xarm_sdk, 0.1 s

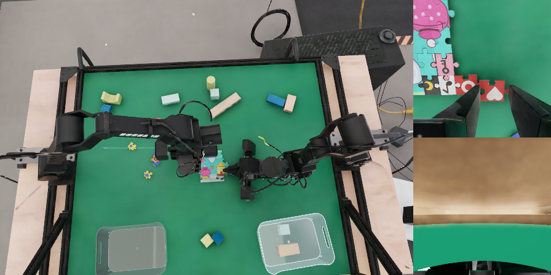R -25 -73 10, 10 90 -43, -99 12 0, 0. L 36 50 22, 0 0 -100, -1 100 0, 24. Camera -204 -12 971, 29 0 -96, -5 -100 -1
right.set_servo_cartesian([-24.8, -73.3, 10.0, 179.9, 64.6, -96.8])
right.set_gripper_position(0)
left.set_servo_cartesian([36.2, 49.7, 22.3, 179.8, 0.2, -179.4])
left.set_gripper_position(261)

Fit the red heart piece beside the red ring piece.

right.set_servo_cartesian([-24.8, -77.0, 4.4, 181.0, 63.3, -95.6])
left.set_servo_cartesian([35.7, 49.4, 21.8, 179.9, 0.8, -179.4])
left.set_gripper_position(209)
